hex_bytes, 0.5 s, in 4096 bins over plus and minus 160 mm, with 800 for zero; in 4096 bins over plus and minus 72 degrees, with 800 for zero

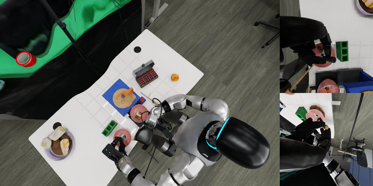R 20 797 -87, -17 95 -28, -19 -31 -93, 11, tips -8 78 126, 2 99 123, -44 51 62. L -123 838 -78, 22 41 88, 86 -52 3, 14, tips -14 -77 124, -12 -99 123, -52 -48 59. Camera 950, 0 97 24, 100 0 0

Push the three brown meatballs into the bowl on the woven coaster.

7605FC5AD6308BEA5EFFF800800800800800800800800800B206A076890283089EFFF800800800800800800800800800
